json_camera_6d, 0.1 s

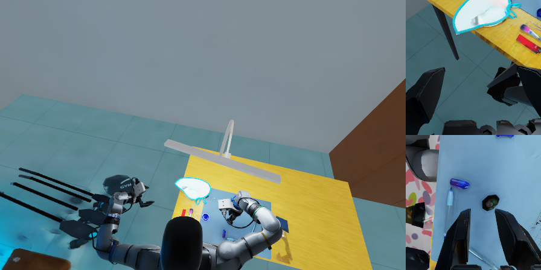R 140 417 931, -26 78 57, 1 -58 81, 28. L -278 313 954, 66 12 74, 50 67 -55, 82. Camera 1079, 2 -62 -78
{"right": {"position": [0.140, 0.417, 0.931], "rotation": [-0.965, -0.219, -0.144, 0.011, -0.583, 0.812], "gripper": 0.028}, "left": {"position": [-0.278, 0.313, 0.954], "rotation": [0.563, -0.731, -0.386, 0.497, 0.672, -0.549], "gripper": 0.082}}

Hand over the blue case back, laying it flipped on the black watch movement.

{"right": {"position": [0.124, 0.385, 0.916], "rotation": [-0.823, -0.566, -0.052, 0.247, -0.438, 0.864], "gripper": 0.028}, "left": {"position": [-0.278, 0.313, 0.955], "rotation": [0.562, -0.731, -0.387, 0.496, 0.672, -0.549], "gripper": 0.082}}
